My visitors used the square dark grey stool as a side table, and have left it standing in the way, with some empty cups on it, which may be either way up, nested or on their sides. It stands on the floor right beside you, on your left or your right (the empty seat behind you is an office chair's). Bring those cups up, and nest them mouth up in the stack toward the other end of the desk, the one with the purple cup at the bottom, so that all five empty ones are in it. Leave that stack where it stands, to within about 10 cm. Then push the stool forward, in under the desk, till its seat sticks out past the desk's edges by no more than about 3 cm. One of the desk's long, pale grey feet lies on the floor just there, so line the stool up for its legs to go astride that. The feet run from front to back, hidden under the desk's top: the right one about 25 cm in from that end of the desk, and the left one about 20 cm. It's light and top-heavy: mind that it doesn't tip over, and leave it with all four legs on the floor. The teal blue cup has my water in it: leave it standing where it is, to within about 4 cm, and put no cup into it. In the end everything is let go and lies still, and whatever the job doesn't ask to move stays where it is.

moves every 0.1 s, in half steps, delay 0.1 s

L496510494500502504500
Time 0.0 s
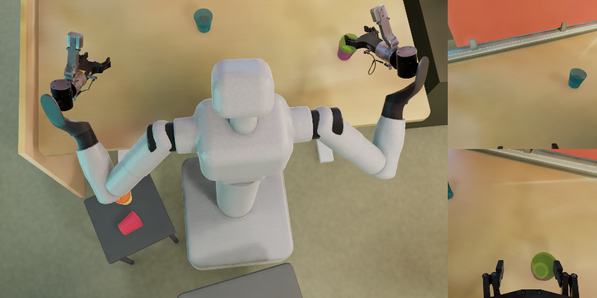C573 R612872472463558572589500545071e623874357 L395873449521558579597499475071e411879338

L495520488499502508500
L487552465497504520500
L480576446494508532500e528474414
L475596424491512535500e536458394
L472608410487516539500
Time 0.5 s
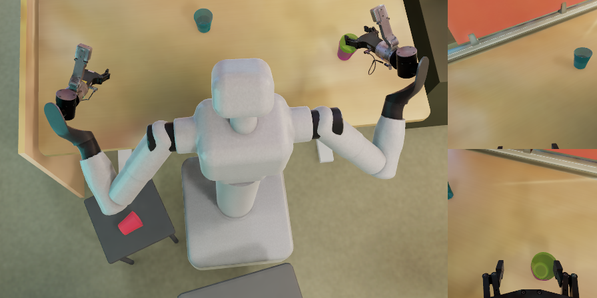C573 R612872472463558572589500545071e623874357 L391884442515562577594516469071e416876328

L475606400485516539500
L479596398485518539500
L482590392483520539500e550440421
L484586387481522539500e549434427
L491584377477526536462
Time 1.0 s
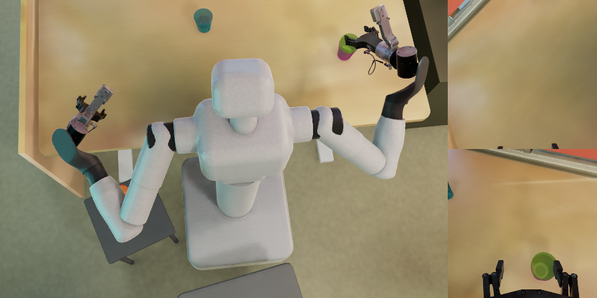C573 R612872472463558572589500545071e623874357 L385909417501574568574545450071e429866308

L497580379477526534462
L497578379477524536474
L503576380475526536492
L508576386474526532500
L512576393476526530500
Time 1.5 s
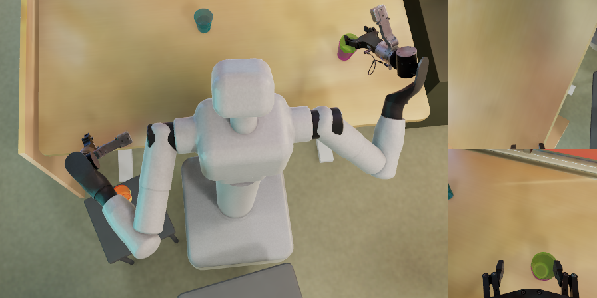C573 R612872472463558572589500545071e623874357 L383928387487584552539553425033e443855296

L515580407476528528500e557498492
L518584417474528526500e548506498
L519584435480528527500
L522588439480530527500
L528592440478532526500
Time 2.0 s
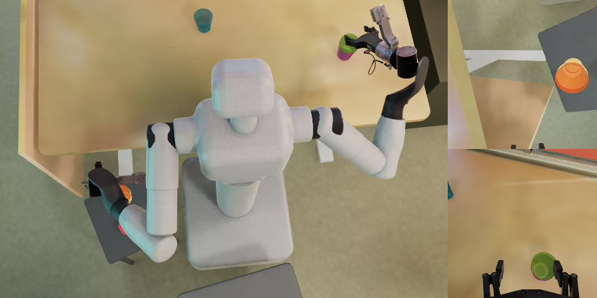C573 R612872472463558572589500545071e623874357 L384948366474588539501540408033e454853294

L530592442480536527500
L534592440482536529500e486492497
L537590438482538529500e482498501
L536572450484532521500
L525554462489522515500
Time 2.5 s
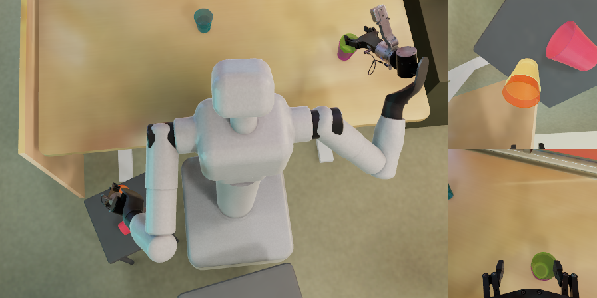C573 R612872472463558572589500545071e623874357 L390970352461585535461519410033e454852294

L513528483495512508500
L509514493
Le488496499
Le488496499
hold
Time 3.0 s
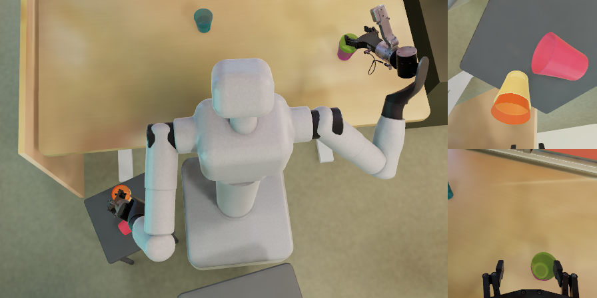C573 R612872472463558572589500545071e623874357 L393975349459584535454514413033e453854295

L500500496
hold
hold
hold
hold
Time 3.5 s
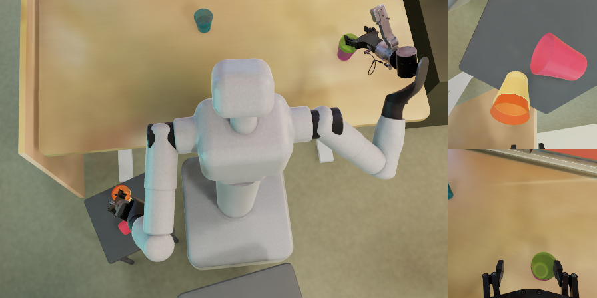C573 R612872472463558572589500545071e623874357 L393975348459584535453514413033e452854295

L498506500
L496514502
L491532507
L487548511
L489554511
L493556512
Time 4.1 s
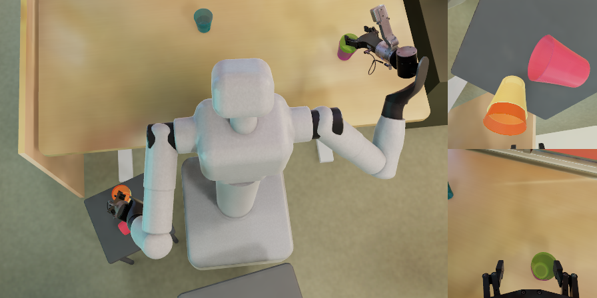C573 R612872472463558572589500545071e623874357 L391983348459584534454513412033e450859297

L499550512e480536523
L501542510e482530521
L503530508
L504520506
L502510506502502502468
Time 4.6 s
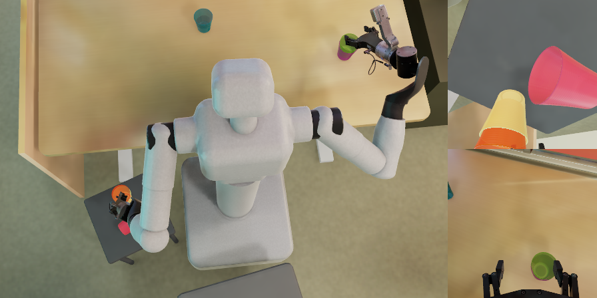C573 R612872472463558572589500545071e623874357 L391993350459584534454513412033e447867302

L500504504500502502468
L502500502500500500480
hold
L502500504
hold
L502498502
L502496502
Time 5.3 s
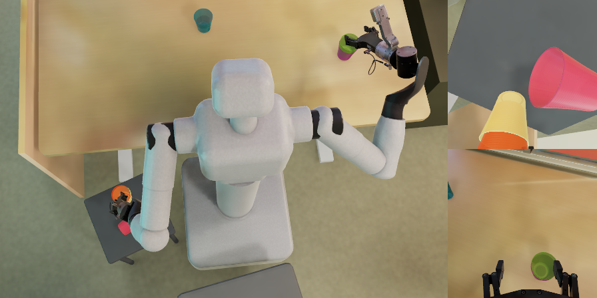C573 R612872472463558572589500545071e623874357 L391994350458584535453513413003e447867302

L500480500
L498464500
L496440498
L498426498
L496428496
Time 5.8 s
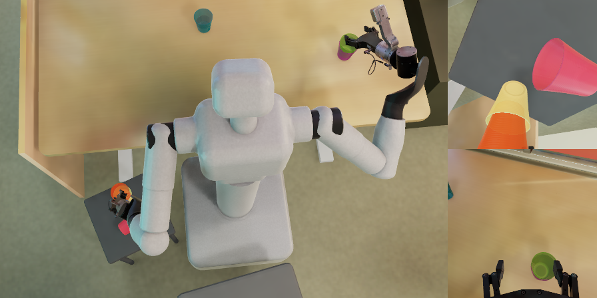C573 R612872472463558572589500545071e623874357 L391985351459584535453514413003e448862299

L496434498e496444478
L496458498e497462486
L498478500
L498490500
L498496498
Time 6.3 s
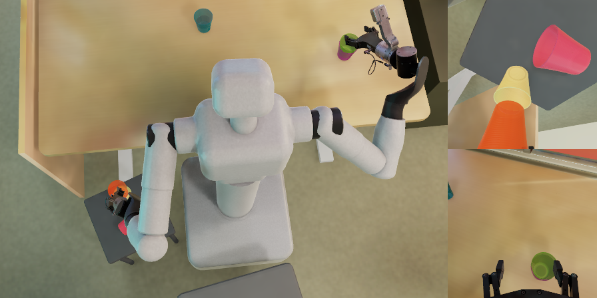C573 R612872472463558572589500545071e623874357 L391974351459584535453514413003e448852295

L496498498
L496498498
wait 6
L506498504502504496498
L511496509507508492498
L527486520515520485498
